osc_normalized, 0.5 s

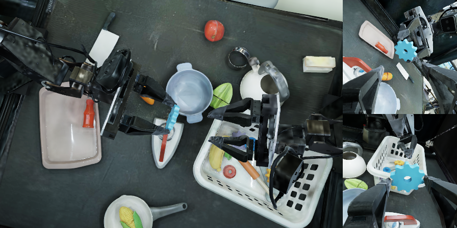R 91 -6 209, 9 97 -21, 96 -3 28, 51. L 93 84 223, 15 -97 -20, -58 -25 77, 59. Camera 171 14 753, -16 -3 -99, -23 97 1

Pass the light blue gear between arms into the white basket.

[-0.040, 0.093, 0.127, 0.240, -0.025, 0.115, -0.55, -0.034, -0.130, 0.106, -0.276, 0.038, -0.166, -0.99]
